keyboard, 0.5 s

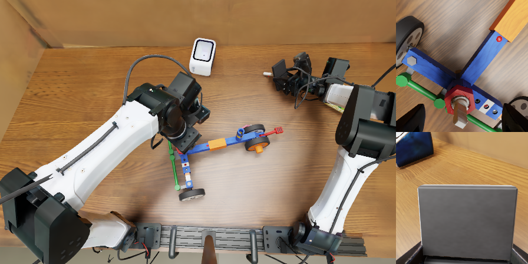R 282 693 512, -66 41 63, 72 10 68, 62. L -70 592 223, 10 99 9, 73 -1 -68, 60. Camera 748, -4 92 38, 100 5 0

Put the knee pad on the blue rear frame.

R> a59 r64 s89 k16 e9 l10 x21 L> d27 r10 w12 i14 e22 l22
